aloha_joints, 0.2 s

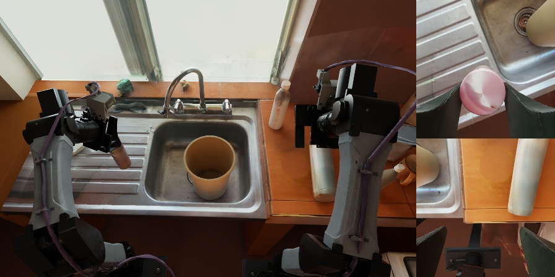R joints -12 85 111 -86 -5 -10, 276 -279 325, 51 -2 -86, -2 -100 1, 87. L joints 22 82 84 -60 30 34, 325 291 243, 61 -29 -74, -37 -93 5, 47. Camera -81 -29 872, 55 4 -83, 4 -100 -2
[0.381, 1.439, 1.473, -1.054, 0.517, 0.598, 0.54, -0.206, 1.480, 1.945, -1.504, -0.080, -0.166, 1.00]

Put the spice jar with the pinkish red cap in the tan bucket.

[0.259, 1.411, 1.546, -1.080, 0.520, 0.590, 0.04, -0.206, 1.480, 1.945, -1.504, -0.080, -0.166, 1.00]
